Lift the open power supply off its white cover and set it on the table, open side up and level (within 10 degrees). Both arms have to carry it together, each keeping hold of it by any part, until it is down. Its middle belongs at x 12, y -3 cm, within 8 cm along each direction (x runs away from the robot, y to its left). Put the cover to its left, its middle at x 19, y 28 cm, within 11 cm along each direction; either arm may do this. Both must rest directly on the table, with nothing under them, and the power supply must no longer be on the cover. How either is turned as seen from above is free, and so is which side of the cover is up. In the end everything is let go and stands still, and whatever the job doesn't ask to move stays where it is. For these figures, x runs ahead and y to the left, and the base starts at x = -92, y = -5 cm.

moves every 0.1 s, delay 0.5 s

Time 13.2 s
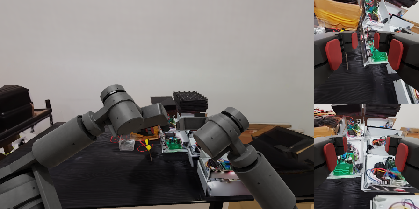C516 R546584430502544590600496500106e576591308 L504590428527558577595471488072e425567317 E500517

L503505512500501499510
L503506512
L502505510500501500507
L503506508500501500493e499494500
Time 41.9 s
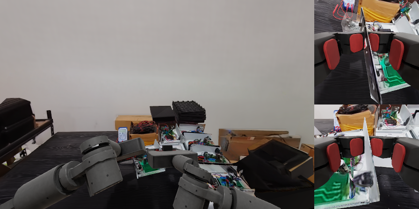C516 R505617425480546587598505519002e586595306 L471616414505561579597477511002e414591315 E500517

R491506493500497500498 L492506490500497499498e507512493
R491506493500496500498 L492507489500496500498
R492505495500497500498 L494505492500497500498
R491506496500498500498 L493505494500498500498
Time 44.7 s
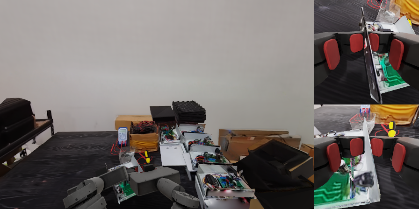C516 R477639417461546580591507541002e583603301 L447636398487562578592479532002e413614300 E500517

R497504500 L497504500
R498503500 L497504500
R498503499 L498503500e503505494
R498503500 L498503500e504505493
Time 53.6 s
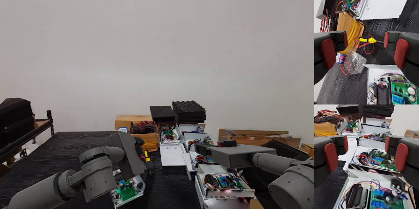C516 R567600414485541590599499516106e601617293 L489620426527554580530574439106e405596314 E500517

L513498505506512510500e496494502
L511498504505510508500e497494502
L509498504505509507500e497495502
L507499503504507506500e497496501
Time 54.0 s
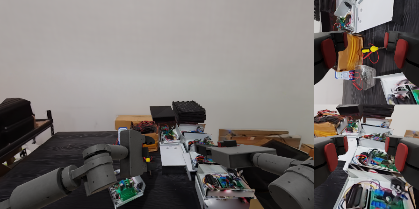C516 R567600414485541590599499516106e601617293 L497620429535553577499582443106e403593315 E500517

L505499502503505504500e499497501
L503498501501503502500e499498501
Le500499500
hold
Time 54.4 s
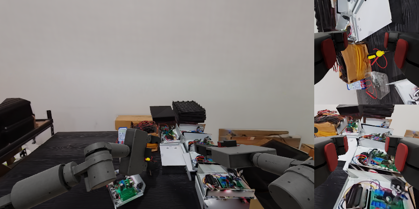C516 R567600414485541590599499516106e601617293 L502620430540552575481585452106e402591316 E500517

hold
hold
hold
L499506501500500500487
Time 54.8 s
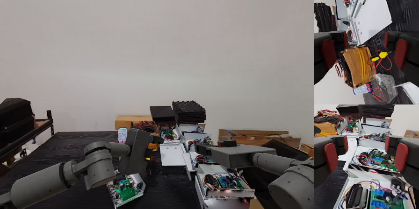C516 R567600414485541590599499516106e601617293 L503620431542552575475586455106e401590316 E500517

L499511502500499500487
L499514502500499500480e510520491
L499514501500499500472e512523489
L499515501
L498513501500499500513
L501510505501499500479
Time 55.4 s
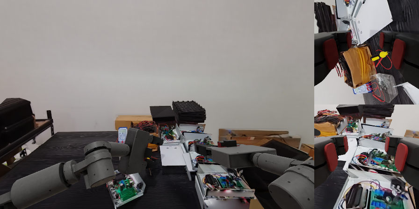C516 R567600414485541590599499516106e601617293 L503622432542552575475586455095e402592316 E500517

L503509509501499499492e510509494
L504509510501499499507e511508494
L505510509
L503506506501500500506
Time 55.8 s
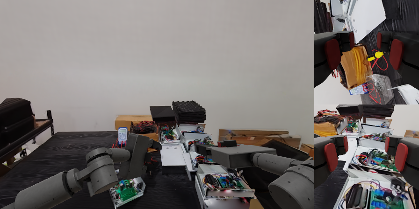C516 R567600414485541590599499516106e601617293 L502627432540552575475586455054e405598313 E500517

L504502508
L506501511501500499511
L507502512
L507501513
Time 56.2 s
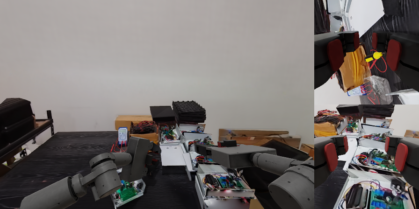C516 R567600414485541590599499516106e601617293 L503632436540551577476586455052e407600311 E500517

L507501513501500500507
L507500512
L506500509501500499511
L506500510
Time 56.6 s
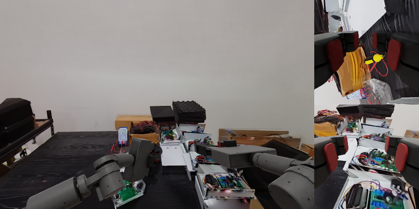C516 R567600414485541590599499516106e601617293 L505634440540550577477587456043e410599311 E500517

L507501512502500499500
L507500513502500499507
L507500512
L507500512501500500510
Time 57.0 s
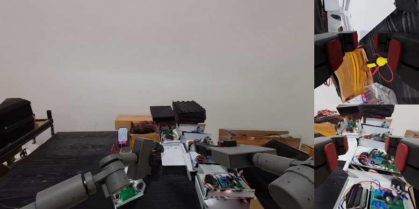C516 R567600414485541590599499516106e601617293 L508635445540549578477587457045e414596312 E500517

L508500513
L507499510501500499500e507486504
L504498505501500499463e501492503
L501498501501500500460
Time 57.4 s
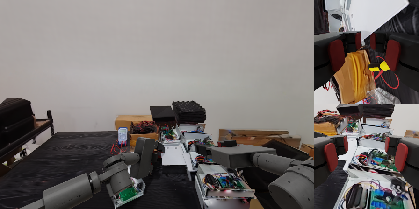C516 R567600414485541590599499516106e601617293 L510636449540547578478588458042e417594312 E500517

L500500500500500500496
hold
hold
hold
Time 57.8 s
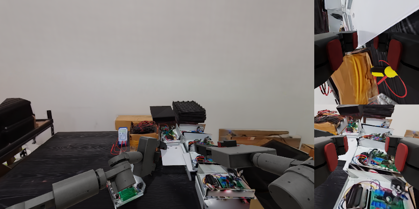C516 R567600414485541590599500516106e601617293 L514635453541545579479589460010e421589313 E500517

L499493498
L498488496
L492479491
L487472486
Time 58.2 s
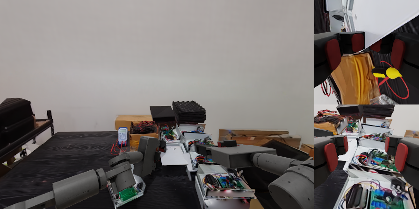C516 R567600414485541590599500516106e601617293 L513636453541545579478589460002e421589314 E500517

L479468480
L474465476
L466466479
L463466482500499500498
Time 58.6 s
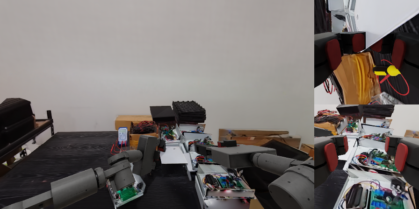C516 R567600414485541590599500516106e601617293 L512631451541546579478589460002e417590314 E500517

L459468487501498499498e474506497
L457469492502497499498e477507496
L455471495502497499498
L454472495502497499498
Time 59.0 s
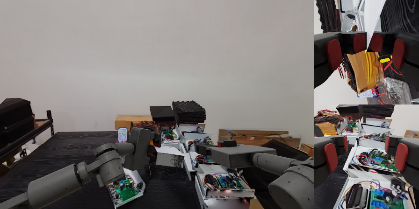C516 R567600414485541590599500517106e601617293 L502617442541545579479589460002e405592315 E500517

L454472496502496499498
L455471496502496499498
L455471496502497499498
L454471497502497499498
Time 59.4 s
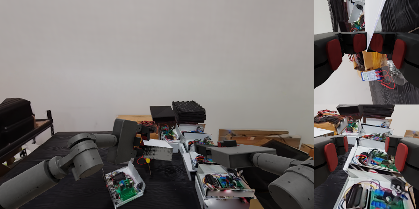C516 R567600414485541590599500517106e601617293 L484604439539543581481590461002e393593315 E500517

L454471497502497499498
L454472496502497499498
L474483498
L493495500
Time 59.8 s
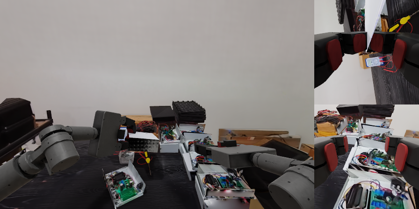C516 R567600414485541590599500517106e601617293 L465592437535540584484592463002e382591313 E500517

hold
hold
hold
hold
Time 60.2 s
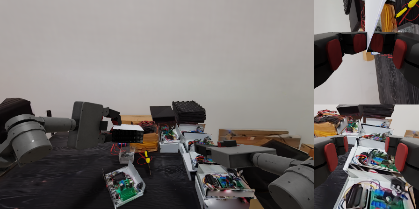C516 R567600414485541590599500517106e601617293 L447581437531537587487593465002e372588311 E500517

L498500501e500500500
L494502503e500503499
L487506506499501501498e500507497
L479510510e500511495
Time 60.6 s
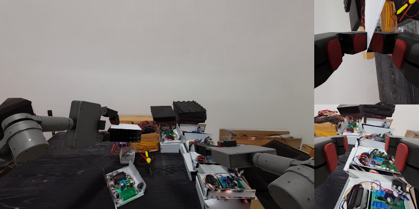C516 R567600414485541590599500517106e601617293 L448582436532538587487593464002e372588311 E500517

L473513512e499515492
L468516512499501499498e498518490
L462519513e499520488
L458522513500502499498e500522486
L453524511501501498498e500523484
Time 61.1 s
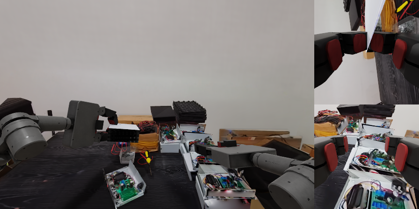C516 R567600414485541590599500517106e601617293 L443584439533538586485592464002e371591310 E500517

L449525509502500498498e500524482
L445527507502499498498e501523482
L443528505503498498498e502522482
L443528502504497498498e502521481
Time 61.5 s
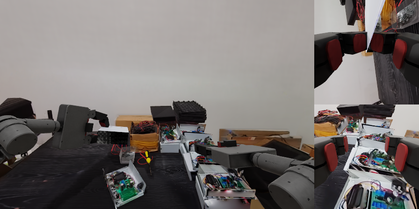C516 R567600414485541590599500517106e601617293 L427592445534539586485592464002e371599305 E500517

L444527499504496498498e502519482
L447526497503496499498e503516484
L452523496503496499498e503513486
L460519495503496499498e502511488
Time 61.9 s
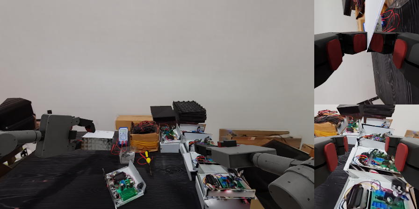C516 R567600414485541590599500517106e601617293 L404603448534535587487594467002e371608298 E500517

L471514495502497500498e502508490
L483509496e501504495
L494503498e501502498
hold
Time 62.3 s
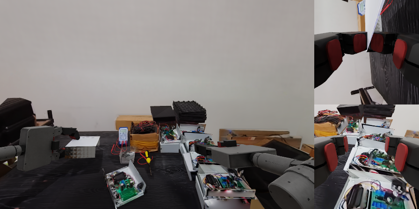C516 R567600414485541590599500517106e601617293 L382614447529530591490595471002e372615292 E500517

hold
hold
hold
L500506500
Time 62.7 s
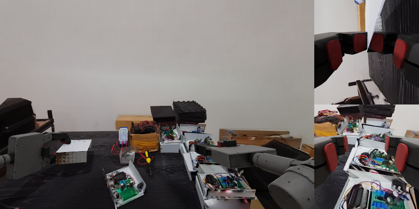C516 R567600414485541590599500517106e601617293 L373618445527529592491596473002e373617289 E500517

L500512500
L500514501
L500514500
L500514500
L500513500
L500514500
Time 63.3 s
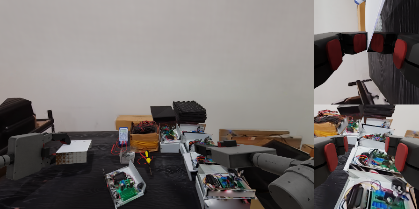C516 R567600414485541590599500517106e601617293 L373620446527528592491596473002e373618288 E500517

L500514500
L500513500
L500513500
L501514500
